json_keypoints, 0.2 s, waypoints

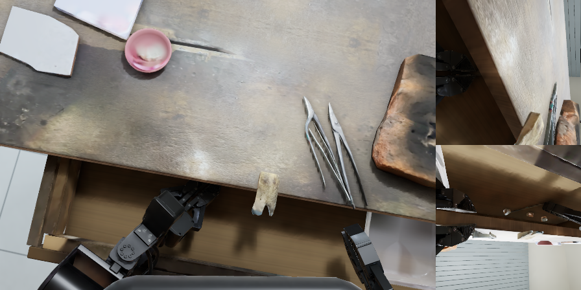R 195 -221 -10, 89 39 -26, 24 10 97, 20. L 279 28 -99, 67 -53 -52, -62 -78 1, 6. Camera 157 8 821, 20 2 -98, 10 -100 0
{"right": {"points": [89.0, -267.8, 20.9, 190.5, -223.4, -29.3, 200.0, -219.4, 9.2]}, "left": {"points": [198.6, 92.2, -36.9, 270.7, 18.0, -99.1, 287.0, 38.6, -99.2]}}

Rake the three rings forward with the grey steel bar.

{"right": {"points": [88.9, -267.9, 20.8, 190.4, -223.5, -29.2, 199.8, -219.5, 8.9]}, "left": {"points": [196.6, 83.3, -35.2, 258.6, 0.8, -97.3, 273.4, 14.2, -97.2]}}
